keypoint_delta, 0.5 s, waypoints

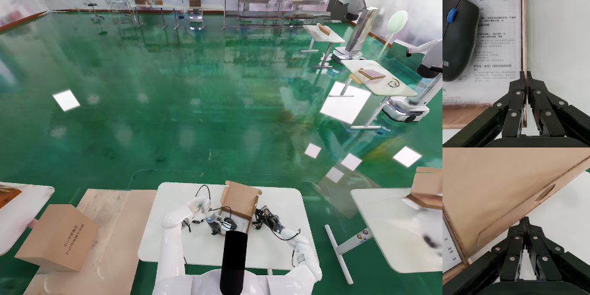R 254 1360 632, -51 47 72, 82 1 57, 0. L -2 1366 465, 23 97 -5, -35 3 -93, 2. Camera 1406, 1 73 68, 100 -1 0

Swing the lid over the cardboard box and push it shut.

R517431528485501485482501489 L501499499504500504501500495
